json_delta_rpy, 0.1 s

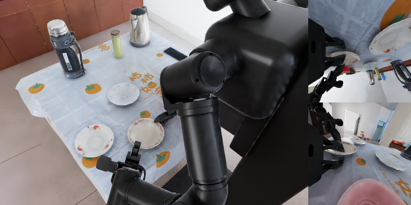R 267 84 28, 37 79 -48, 10 -55 -83, 24. L 226 247 29, 59 -62 -52, 19 -52 83, 24. Camera -212 527 909, 50 -44 -75, -67 -75 0

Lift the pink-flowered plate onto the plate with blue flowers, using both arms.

{"right": {"rotation": {"roll": 0.3, "pitch": 0.3, "yaw": -0.1}, "grip": 0.00}, "left": {"rotation": {"roll": 0.1, "pitch": -0.1, "yaw": 0.0}, "grip": 0.00}}
